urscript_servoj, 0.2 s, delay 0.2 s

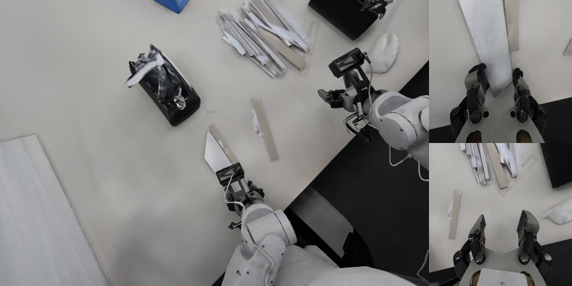R joints -136 -56 121 -133 -45 19 49, 272 -436 115, 59 -16 -79, -26 -97 0, 73. L joints 73 -86 -22 -99 89 48 -81, 237 -61 14, 33 -10 -94, -34 -94 -2, 52. Camera 350 -67 853, 5 -5 -100, -70 -71 0
servoj([-2.3676, -0.9737, 2.1196, -2.3182, -0.7895, 0.3403, 0.8570]) # right
rq_move(101) # right
servoj([1.2766, -1.5059, -0.3820, -1.7202, 1.5524, 0.8294, -1.4099]) # left
rq_move(144) # left

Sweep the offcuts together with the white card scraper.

rq_move(102) # right
servoj([1.2272, -1.6056, -0.3289, -1.6165, 1.5408, 0.8291, -1.4454]) # left
rq_move(145) # left
